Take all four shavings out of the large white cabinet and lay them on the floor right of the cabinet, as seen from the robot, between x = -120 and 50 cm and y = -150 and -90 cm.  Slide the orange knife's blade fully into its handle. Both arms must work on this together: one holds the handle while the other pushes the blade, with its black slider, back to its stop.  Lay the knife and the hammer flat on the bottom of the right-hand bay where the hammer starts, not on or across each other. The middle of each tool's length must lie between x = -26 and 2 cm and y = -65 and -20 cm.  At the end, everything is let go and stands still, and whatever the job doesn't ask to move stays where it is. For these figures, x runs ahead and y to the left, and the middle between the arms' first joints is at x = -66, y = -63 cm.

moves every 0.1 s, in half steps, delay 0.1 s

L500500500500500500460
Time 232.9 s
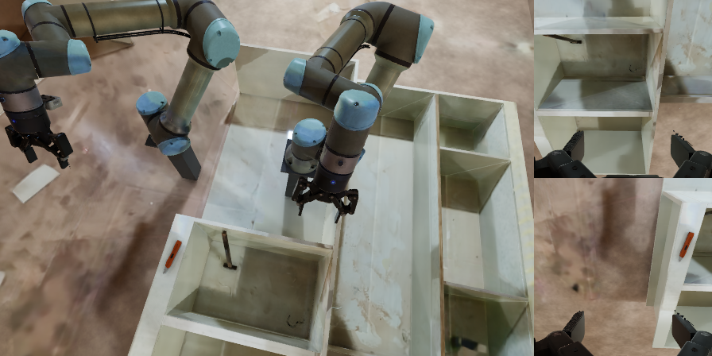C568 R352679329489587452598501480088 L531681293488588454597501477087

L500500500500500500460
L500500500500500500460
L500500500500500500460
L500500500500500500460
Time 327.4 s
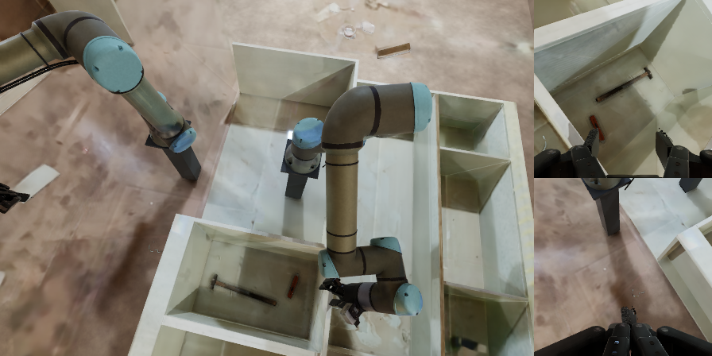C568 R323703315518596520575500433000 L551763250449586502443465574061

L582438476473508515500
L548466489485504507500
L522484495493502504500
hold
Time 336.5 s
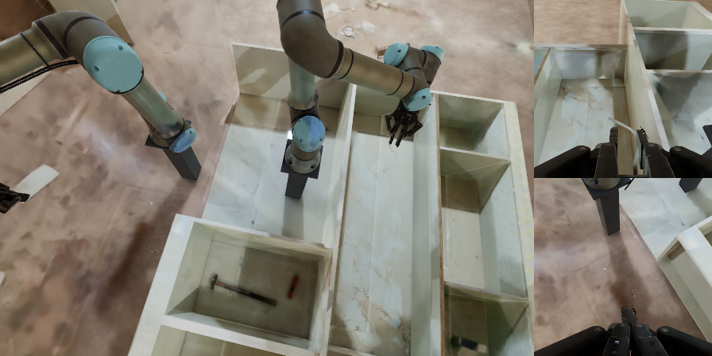C568 R323703315518596520575500433000 L615733380478568430403496526021

L489462543502482499490
L495482519502492499490
hold
hold
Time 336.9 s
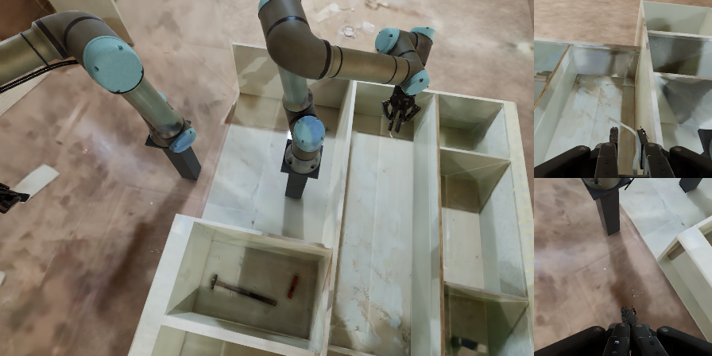C568 R323703315518596520575500433000 L613726388486569428401496515021

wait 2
L502502506
L504510523502496499490
L504522549503490497490
L502536577503484497490
L497548602505480496490
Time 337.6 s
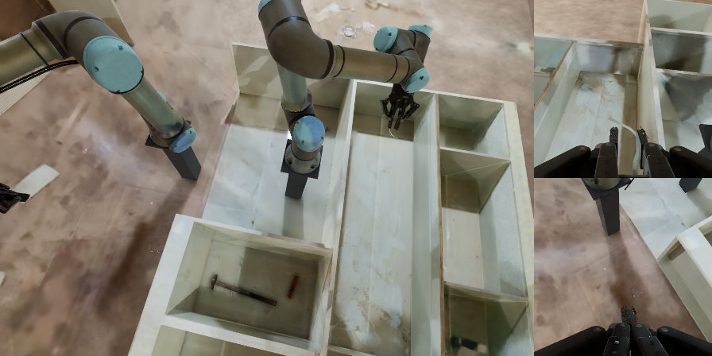C568 R323703315518596520575500433000 L614729393489570429401497512021

L488560622505478496490
L474568640506474495490
L455578655506472498490
L433584663507468496490
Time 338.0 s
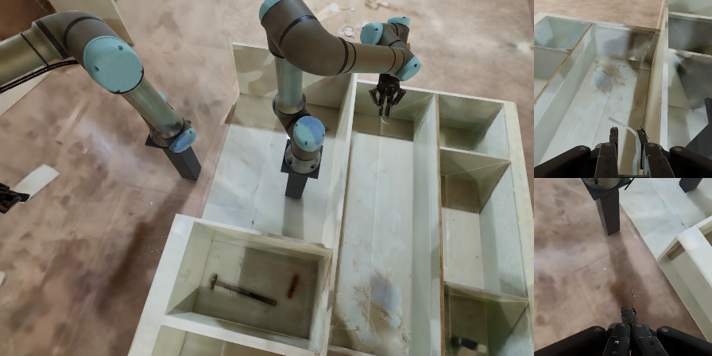C568 R323703315518596520575500433000 L611739415501572431400499497021

L409590665507466499490
L384594660509464498490
L359598649507466499490
L337600632507466499490
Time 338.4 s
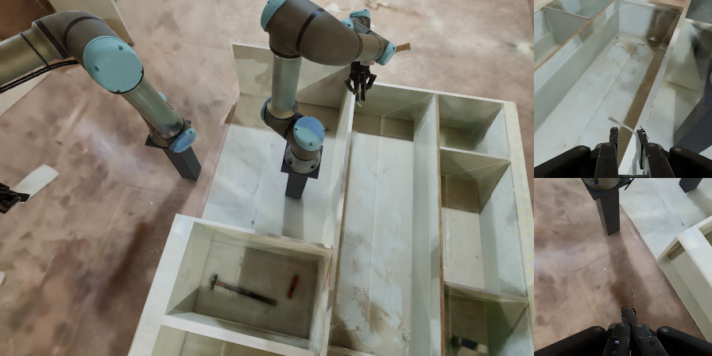C568 R323703315518596520575500433000 L594755445516575436403501476021

L320600609506466500490
L308600585504464502490
L302596559503466500490
L303592532503468500490
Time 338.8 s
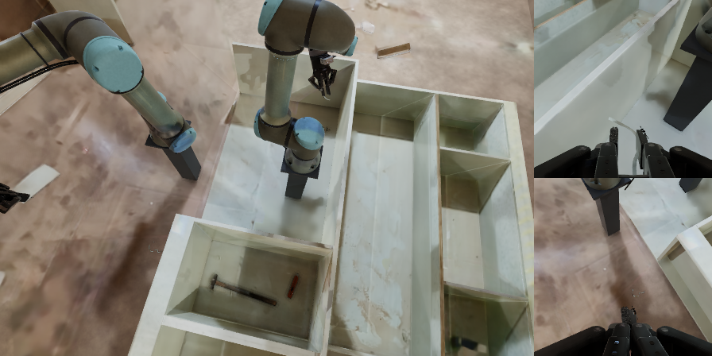C568 R323703315518596520575500433000 L562773464529577444410502456021

L311586508503470500490
L325582487503472500490
L341574472500474500490
L360566461500478500490
